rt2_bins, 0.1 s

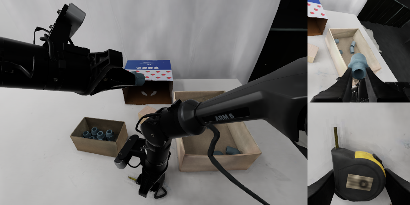R 190 -21 23, 3 7 -100, 93 -37 0, 68. L 229 32 325, 55 -69 -48, -44 -72 54, 18. Camera -33 -29 482, 77 1 -63, 1 -100 -1

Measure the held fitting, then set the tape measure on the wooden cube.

0 128 127 134 129 128 128 188 128 128 128 128 128 128 255
